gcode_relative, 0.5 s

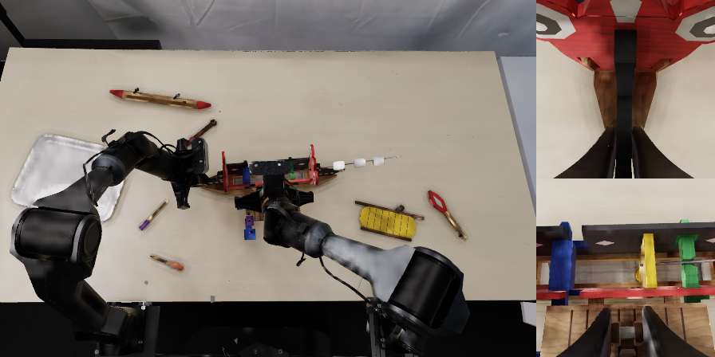R 286 -22 95, 55 4 -84, 8 -100 1, 20. L 323 140 55, 4 -50 -87, -100 -9 1, 9. Camera 7 2 933, 34 -2 -94, 0 -100 2

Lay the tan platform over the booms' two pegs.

T1 G91 G1 X5.6 Y0.4 Z-0.9 A0.0 B0.0 C0.0 S0.0
T2 G91 G1 X0.0 Y0.0 Z0.0 A0.0 B0.0 C0.0 S0.0
